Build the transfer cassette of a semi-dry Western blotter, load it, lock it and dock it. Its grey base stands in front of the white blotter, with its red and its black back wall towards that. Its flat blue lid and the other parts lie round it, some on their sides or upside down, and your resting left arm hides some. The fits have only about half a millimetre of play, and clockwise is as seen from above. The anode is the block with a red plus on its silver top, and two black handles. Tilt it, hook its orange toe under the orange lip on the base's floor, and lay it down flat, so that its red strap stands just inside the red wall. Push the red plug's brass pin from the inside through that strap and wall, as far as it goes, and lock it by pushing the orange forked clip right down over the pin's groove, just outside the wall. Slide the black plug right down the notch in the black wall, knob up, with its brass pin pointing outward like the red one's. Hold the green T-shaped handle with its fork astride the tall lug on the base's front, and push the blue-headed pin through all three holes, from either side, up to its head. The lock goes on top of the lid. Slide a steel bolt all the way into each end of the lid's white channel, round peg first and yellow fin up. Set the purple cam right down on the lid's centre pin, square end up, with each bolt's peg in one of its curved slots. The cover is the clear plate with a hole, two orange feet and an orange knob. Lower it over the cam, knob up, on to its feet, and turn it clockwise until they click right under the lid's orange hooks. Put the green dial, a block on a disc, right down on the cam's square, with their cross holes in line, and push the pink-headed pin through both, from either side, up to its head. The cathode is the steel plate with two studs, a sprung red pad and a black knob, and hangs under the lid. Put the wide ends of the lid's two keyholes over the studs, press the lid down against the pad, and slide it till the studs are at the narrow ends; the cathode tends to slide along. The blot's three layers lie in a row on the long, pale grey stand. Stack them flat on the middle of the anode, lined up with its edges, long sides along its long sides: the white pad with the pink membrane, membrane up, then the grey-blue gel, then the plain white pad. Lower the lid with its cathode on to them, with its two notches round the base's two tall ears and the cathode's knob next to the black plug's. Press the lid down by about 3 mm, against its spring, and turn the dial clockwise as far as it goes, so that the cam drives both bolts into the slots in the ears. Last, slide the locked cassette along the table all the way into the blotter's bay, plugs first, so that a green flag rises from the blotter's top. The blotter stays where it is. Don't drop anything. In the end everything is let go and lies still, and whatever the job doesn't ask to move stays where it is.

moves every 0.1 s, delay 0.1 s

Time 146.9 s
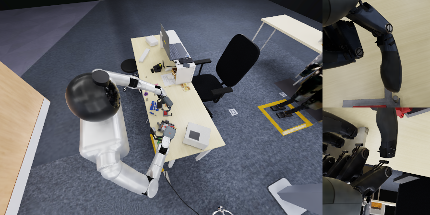C556 R507748351495596528533476591032e480718256 L508751406473588461409490540030e438697446

R488496493503499500500 L500505510499495502500
R488496493504499501500 L499506511500494502500
R488497493504499501500 L500506512500493502500
R487497492503499501500 L500505511499494502500
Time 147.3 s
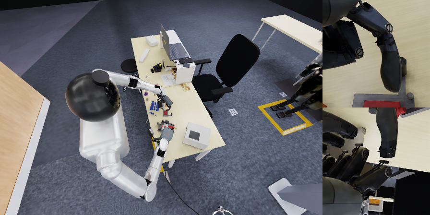C556 R502747348494594533532471590032e477718251 L508752410474587459406488533030e437698446

R487496493503499501500 L500505511500494502500
R488496493504499500505 L500506511500494503500
R488496493504498500505 L499505511499495502500
R488497493503499501500 L499505510500495502500
